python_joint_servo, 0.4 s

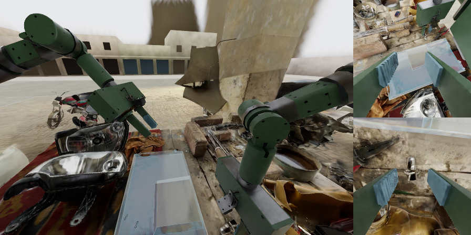R joints 57 85 -31 -117 142 55 -26, 300 -155 52, 1 0 -100, 97 24 1, 50. L joints -34 63 -9 -95 -140 73 23, 442 81 251, -12 -63 -76, -99 17 1, 48. Torso joints 466. Base. Camera 132 -3 430, 91 0 -42, 0 -100 0
right.servo_j([1.003, 1.478, -0.535, -2.035, 2.483, 0.969, -0.462])
right.gripper.move(0.050)
left.servo_j([-0.601, 1.092, -0.154, -1.666, -2.451, 1.266, 0.396])
left.gripper.move(0.048)
torso.move(0.466)
base.move(0.000, 0.000, 0.000)

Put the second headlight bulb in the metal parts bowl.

right.servo_j([0.989, 1.492, -0.551, -2.049, 2.464, 0.936, -0.456])
right.gripper.move(0.051)
left.gripper.move(0.047)
base.move(0.000, 0.000, -0.001)
